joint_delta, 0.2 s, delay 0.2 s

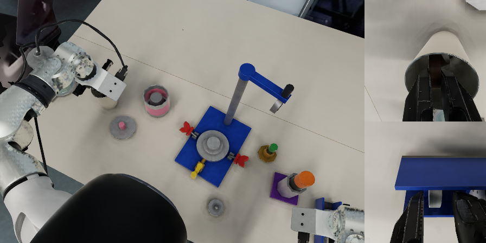R joints -52 -75 52 10 -21 1 72, 282 -317 38, 9 -24 -97, 95 32 1, 26. L joints -65 83 -56 25 -1 -6 -69, 299 333 75, 19 0 -98, -98 -1 -19, 10. Camera 92 -37 697, 34 21 -92, 52 -85 0

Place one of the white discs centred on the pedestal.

R503504504503499499499499 L501496496502509497501493
